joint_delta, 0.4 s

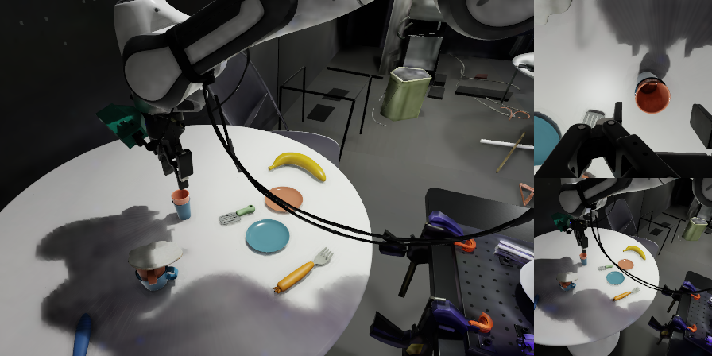R joints 2 52 -2 -68 3 120 119, 761 10 119, 1 2 -100, 87 -49 0, 66. Camera 390 455 533, 27 -75 -60, -94 -33 0

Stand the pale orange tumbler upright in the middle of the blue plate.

R497527500539485484504500
